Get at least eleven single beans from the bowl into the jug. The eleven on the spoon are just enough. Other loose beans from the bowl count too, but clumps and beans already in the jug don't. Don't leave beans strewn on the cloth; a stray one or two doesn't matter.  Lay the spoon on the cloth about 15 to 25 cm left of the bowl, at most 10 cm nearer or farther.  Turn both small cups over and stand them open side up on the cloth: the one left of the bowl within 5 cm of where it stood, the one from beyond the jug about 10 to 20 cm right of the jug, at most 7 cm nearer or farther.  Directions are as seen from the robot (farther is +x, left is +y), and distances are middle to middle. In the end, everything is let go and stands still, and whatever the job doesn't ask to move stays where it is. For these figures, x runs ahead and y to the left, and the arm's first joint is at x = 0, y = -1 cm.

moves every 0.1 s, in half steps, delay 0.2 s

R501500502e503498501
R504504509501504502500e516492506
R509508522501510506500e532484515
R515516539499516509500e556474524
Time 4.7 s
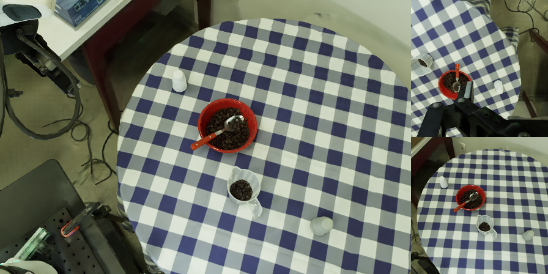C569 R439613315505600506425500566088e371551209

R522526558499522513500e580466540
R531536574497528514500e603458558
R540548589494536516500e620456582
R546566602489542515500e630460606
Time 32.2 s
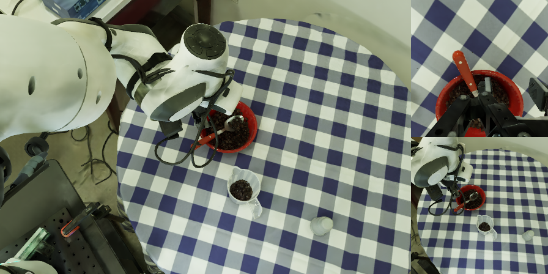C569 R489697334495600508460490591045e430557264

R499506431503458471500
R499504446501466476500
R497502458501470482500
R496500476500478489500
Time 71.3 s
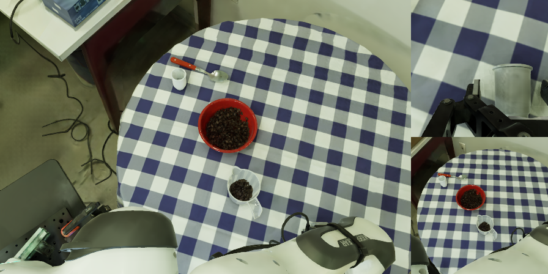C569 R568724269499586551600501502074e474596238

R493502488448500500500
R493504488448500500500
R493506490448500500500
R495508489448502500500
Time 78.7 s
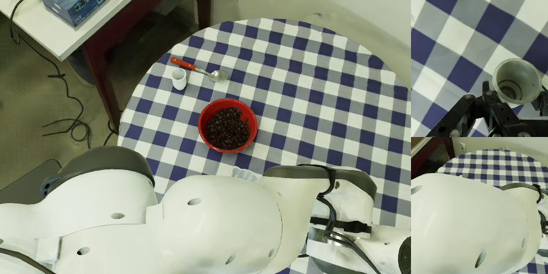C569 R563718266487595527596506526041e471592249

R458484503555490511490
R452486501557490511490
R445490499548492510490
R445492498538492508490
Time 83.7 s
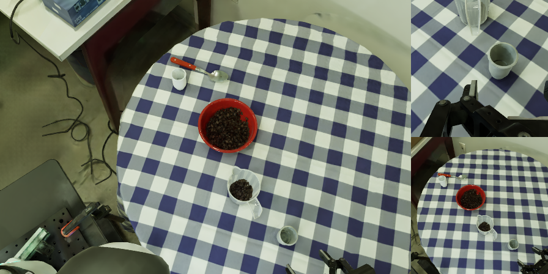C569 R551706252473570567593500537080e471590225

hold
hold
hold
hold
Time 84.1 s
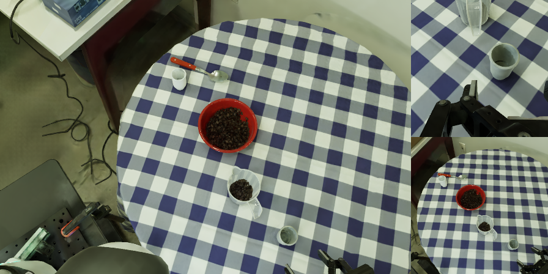C569 R550706252473570567593501537080e471589225

hold
hold
hold
hold
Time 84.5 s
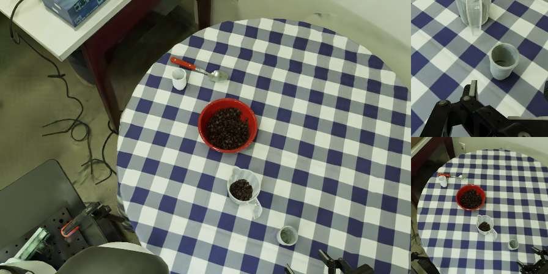C569 R550706252473570567593501537080e471589225

hold
hold
hold
hold
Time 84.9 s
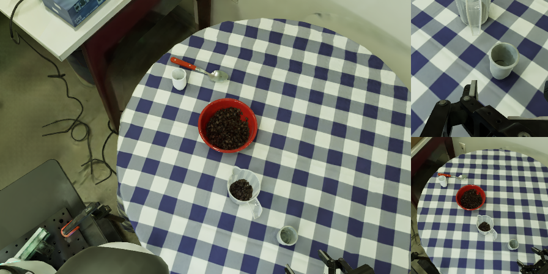C569 R551706252473570566593500537080e471589225

hold
hold
hold
hold
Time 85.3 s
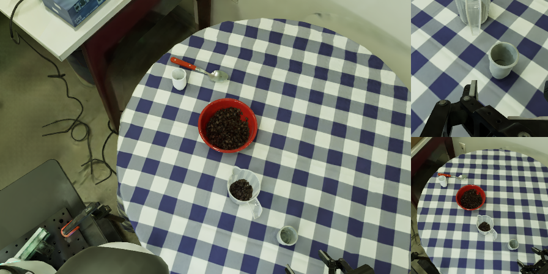C569 R551706252473570566593500537080e471589225

done
